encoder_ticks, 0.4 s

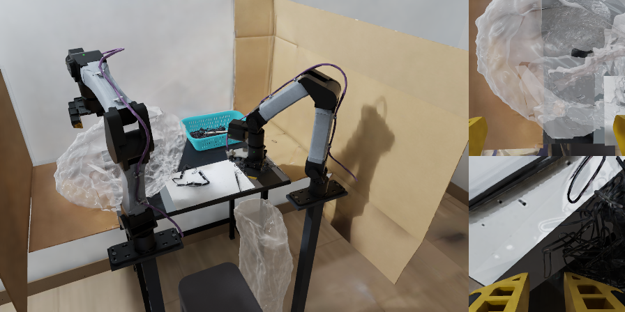R joints 43 89 47 -47 0 -4, 173 -143 22, 0 0 -100, 74 -67 0, 21. L joints 12 77 97 -82 7 10, 280 350 301, 47 -2 -88, 0 -100 2, 92. Camera -773 368 796, 77 -35 -54, -41 -91 0
2543,3064,2580,1511,2048,2001,21,2188,2928,3148,1115,2123,2167,92

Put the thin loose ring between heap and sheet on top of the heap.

2543,3082,2575,1519,2050,1998,22,2188,2928,3148,1115,2123,2167,93
